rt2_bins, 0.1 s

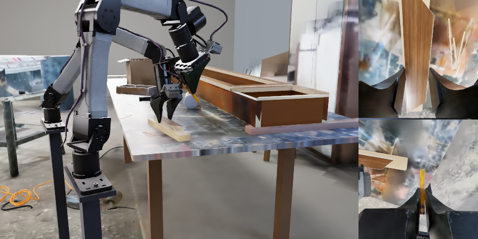R 369 -179 184, 47 9 -88, 15 -99 -1, 7. L 363 23 48, -2 -37 -93, -100 2 2, 37. Camera -151 -1103 331, 44 87 -23, 89 -46 -1

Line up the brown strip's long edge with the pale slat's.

0 128 128 128 128 128 128 255 128 128 127 128 128 128 255
